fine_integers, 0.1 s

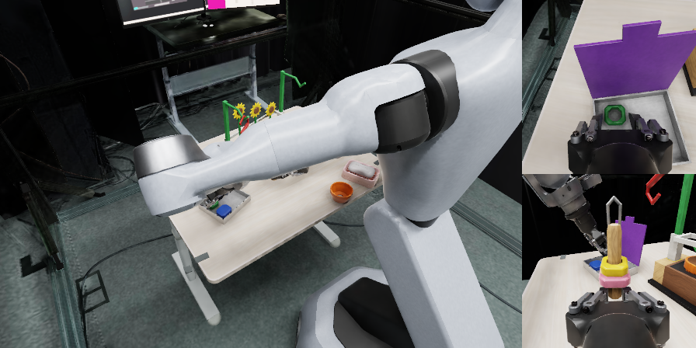R 411 123 66, 26 90 -34, 96 -28 -1, 22. L 458 336 20, 46 10 -88, 21 -98 0, 47. Camera -252 611 825, 62 -41 -67, -56 -83 -1
41059,12271,6614,-17007,-12734,-11848,2183,45801,33579,2049,-29821,-3083,-7445,4660

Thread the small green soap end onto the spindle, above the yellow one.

41063,12269,6615,-17000,-12744,-11853,0,45808,33569,2009,-29896,-3092,-7402,4044
